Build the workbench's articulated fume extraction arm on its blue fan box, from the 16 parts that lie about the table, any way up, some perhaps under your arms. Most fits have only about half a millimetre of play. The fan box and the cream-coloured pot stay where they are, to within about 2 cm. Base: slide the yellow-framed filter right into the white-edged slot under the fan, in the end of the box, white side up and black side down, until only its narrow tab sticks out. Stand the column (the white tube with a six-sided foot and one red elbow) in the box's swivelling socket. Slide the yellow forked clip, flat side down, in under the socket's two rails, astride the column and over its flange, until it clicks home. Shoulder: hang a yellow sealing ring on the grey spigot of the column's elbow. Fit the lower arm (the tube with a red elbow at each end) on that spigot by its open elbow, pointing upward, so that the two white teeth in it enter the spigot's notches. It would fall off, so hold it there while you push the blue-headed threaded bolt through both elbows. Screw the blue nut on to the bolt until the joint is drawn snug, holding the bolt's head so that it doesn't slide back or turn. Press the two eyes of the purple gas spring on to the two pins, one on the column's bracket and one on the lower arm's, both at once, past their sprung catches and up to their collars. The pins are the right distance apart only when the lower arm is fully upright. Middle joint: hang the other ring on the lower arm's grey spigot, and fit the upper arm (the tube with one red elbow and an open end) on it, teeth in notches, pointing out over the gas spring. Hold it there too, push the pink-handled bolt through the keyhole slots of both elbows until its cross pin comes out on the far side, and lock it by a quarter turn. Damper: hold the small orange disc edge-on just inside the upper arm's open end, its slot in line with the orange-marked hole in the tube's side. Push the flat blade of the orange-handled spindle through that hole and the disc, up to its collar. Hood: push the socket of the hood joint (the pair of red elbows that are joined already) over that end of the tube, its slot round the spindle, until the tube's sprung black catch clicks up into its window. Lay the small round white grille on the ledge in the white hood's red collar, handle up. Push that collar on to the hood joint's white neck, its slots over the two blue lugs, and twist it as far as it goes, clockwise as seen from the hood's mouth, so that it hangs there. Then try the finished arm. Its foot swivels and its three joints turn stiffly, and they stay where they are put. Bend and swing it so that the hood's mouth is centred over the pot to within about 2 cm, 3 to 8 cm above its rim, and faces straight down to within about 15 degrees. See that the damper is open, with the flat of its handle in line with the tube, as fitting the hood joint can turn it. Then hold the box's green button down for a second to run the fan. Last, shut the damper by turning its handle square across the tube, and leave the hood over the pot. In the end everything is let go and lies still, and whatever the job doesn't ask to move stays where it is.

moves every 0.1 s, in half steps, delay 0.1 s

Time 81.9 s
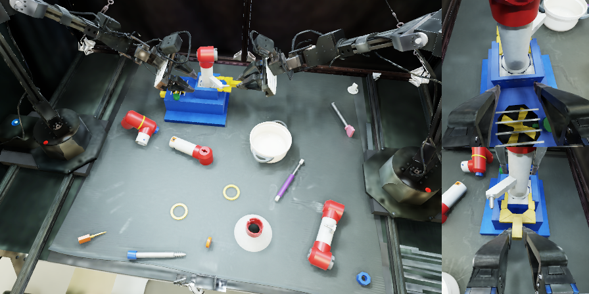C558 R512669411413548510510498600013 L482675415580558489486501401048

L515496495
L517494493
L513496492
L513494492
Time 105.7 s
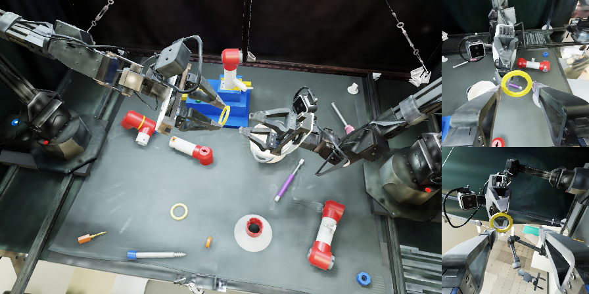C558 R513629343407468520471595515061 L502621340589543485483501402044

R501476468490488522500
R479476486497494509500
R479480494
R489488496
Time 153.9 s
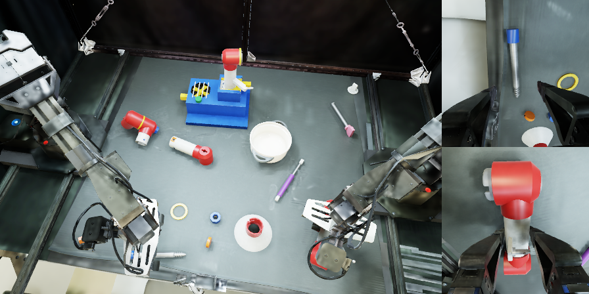C558 R564690305500600501410500544034 L461682294496600501502499600059

R478426503499514502490
R446434514499540502490
R419448524499562502490
R408460537497568501490
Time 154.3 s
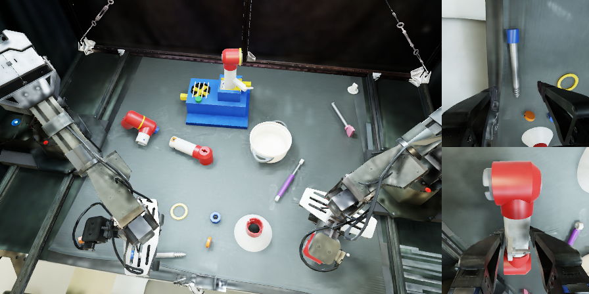C558 R558680306500600501418499557034 L461682294496600501502499600059

R410466542498566499490
R421470542500560500490
R428472540500556500490
R429474544499554502490
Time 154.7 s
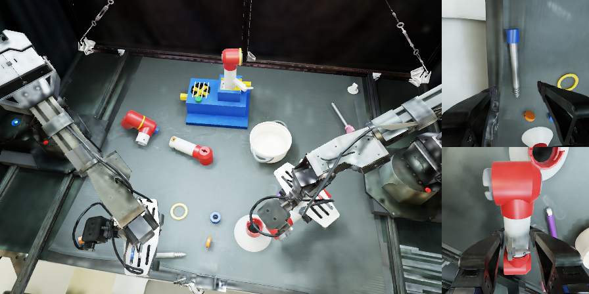C558 R543674314500600501447500585034 L461682294496600501502499600059

R425474554499556502490
R415476565499560502490
R404478571499564502490
R393496567499558502490
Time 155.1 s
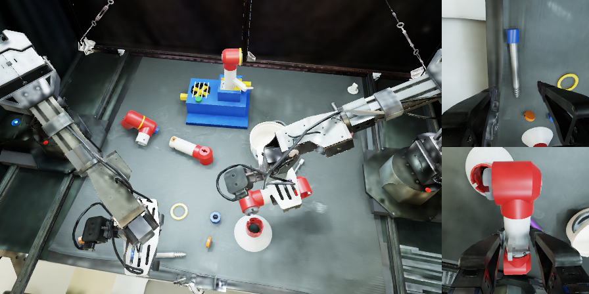C558 R529671324501600501480499598034 L461682294496600501502499600059

R385508560499548502490
R387528548499536502490
R389538541499528504490
R418548526499520504490
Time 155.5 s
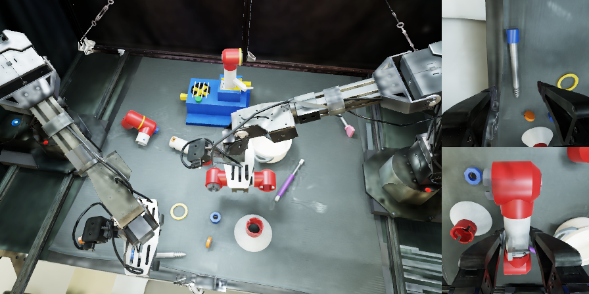C558 R507677335501600501511499599034 L461682294496600501502499600059

R444554518501514504490
R471544509501506504490
R484536503
R491514501
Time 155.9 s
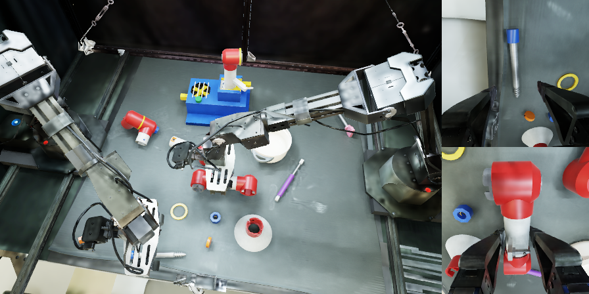C558 R501687338501600500516499599034 L461682294496600501502499600059

R496500501
R501494498
R500492500
R502490501
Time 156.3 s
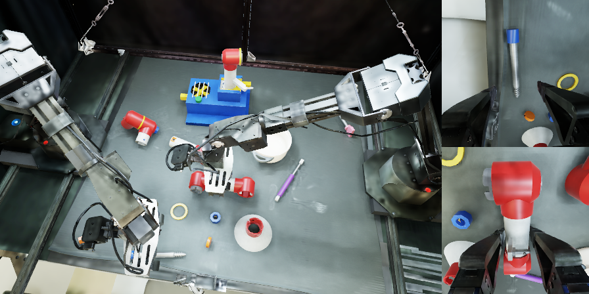C558 R500689338500600500516500599034 L461682294496600501502499600059

R500492500
R498492499
R497488501
R497490501
R500492500
R498494499
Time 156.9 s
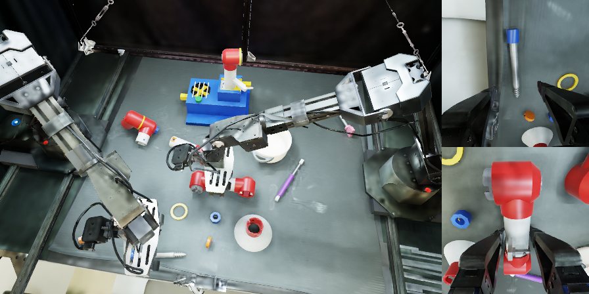C558 R501688338500600500516500599034 L461682294496600501502499600059

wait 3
R498504499
R497508501
R497514501
R500520500
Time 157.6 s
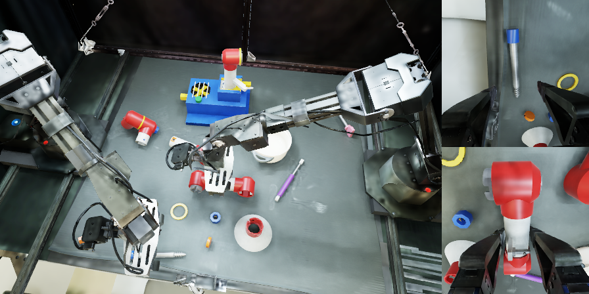C558 R500688338499600500516500599034 L461682294496600501502499600059

R502522501
R506524502
R506524502
R506526500
